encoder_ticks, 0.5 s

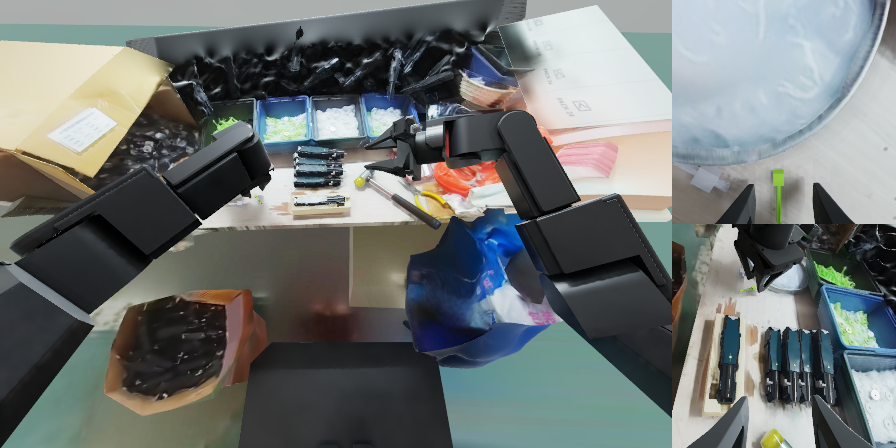R joints -34 21 24 -82 -4 69 9, 585 -43 156, 22 87 -43, 90 -2 43, 36. L joints 44 -23 -57 76 60 81 -70, 602 225 26, 11 9 -99, 65 -76 0, 31. Torso joints 117. Base. Camera 219 24 528, 50 0 -87, 0 -100 0
1659,2286,2317,1114,2005,2830,2150,36,2550,1784,1397,2908,2726,2969,1253,31,117,0,0,2048

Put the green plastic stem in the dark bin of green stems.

1659,2286,2317,1114,2005,2830,2150,36,2535,1785,1407,2907,2726,2964,1266,32,117,0,0,2048
